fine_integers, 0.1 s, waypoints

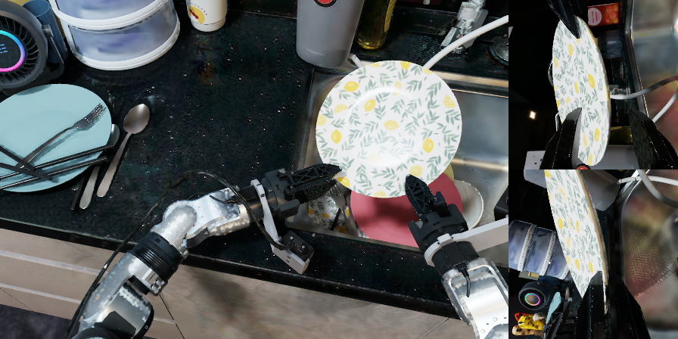R 455 -27 113, 77 62 -15, 19 -45 -87, 5. L 428 76 88, 74 -67 4, 11 7 -99, 40. Camera 74 11 618, 49 27 -83, 48 -88 0
45464,-2706,11329,-17975,3702,-9993,476,42757,7638,8795,-6349,16985,-16694,3956

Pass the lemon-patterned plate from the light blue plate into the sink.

45921,-5453,11216,-18971,4878,-11230,0,39821,10070,9146,-6289,16985,-16806,3976
